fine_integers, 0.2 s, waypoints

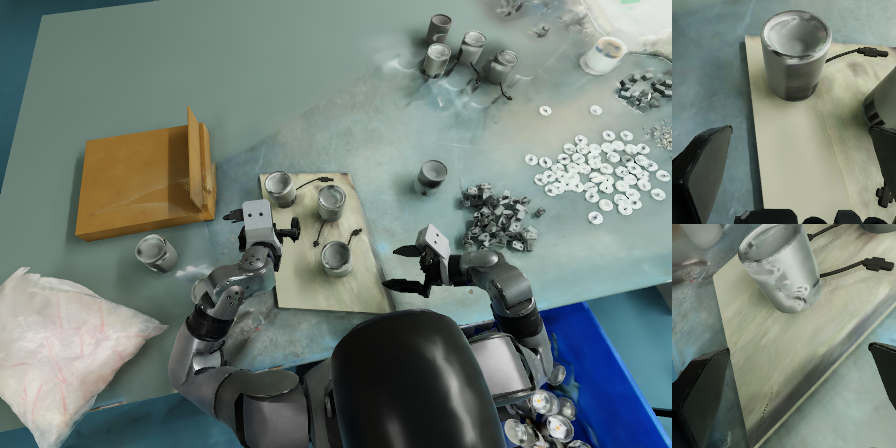R 197 -94 74, 32 80 -50, 76 -53 -36, 80. L 335 122 91, 80 -19 -58, -18 -98 8, 80. Camera 30 54 712, 40 -8 -91, -20 -98 0
19735,-9390,7427,-20745,-8218,-8846,8047,33521,12176,9078,26545,-1855,13626,7985

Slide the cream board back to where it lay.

19732,-9393,7415,-20750,-8209,-8834,8095,27337,12454,9177,24954,-3146,12976,8140
